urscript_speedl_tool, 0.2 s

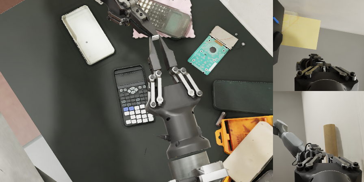R 32 580 306, -27 -15 95, 95 10 28, 16. L 28 579 320, 61 -15 -78, 4 -98 21, 7. Camera 949, 0 94 35, 100 0 0

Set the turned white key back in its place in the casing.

speedl(in_tool([0.002, 0.001, 0.001, 0.00, 0.00, 0.00]), a=5) # right
rq_move(237) # right
speedl(in_tool([0.000, 0.000, 0.000, 0.00, 0.00, 0.00]), a=5) # left
rq_move(249) # left
